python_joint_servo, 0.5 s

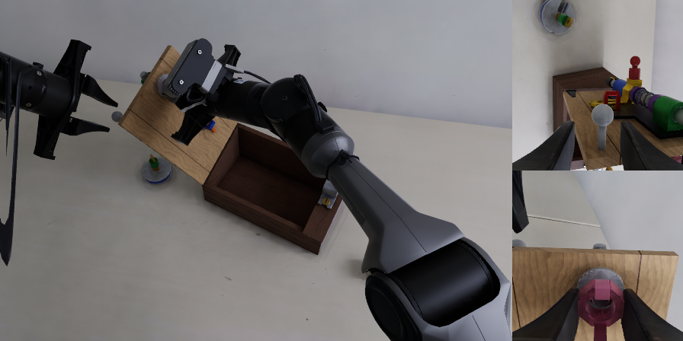R joints 36 126 -112 66 29 -94, 448 152 281, 40 85 -33, 89 -29 35, 29. L joints 5 88 -78 -27 60 -61, 380 250 270, 48 -36 -80, 82 -15 56, 33. Camera 9 -63 697, 59 12 -80, 20 -98 0
right.servo_j([0.633, 2.197, -1.948, 1.158, 0.512, -1.644])
right.gripper.move(0.029)
left.servo_j([0.095, 1.533, -1.361, -0.475, 1.045, -1.067])
left.gripper.move(0.033)

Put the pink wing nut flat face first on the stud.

right.servo_j([0.635, 2.206, -1.963, 1.146, 0.512, -1.629])
right.gripper.move(0.000)
left.gripper.move(0.034)
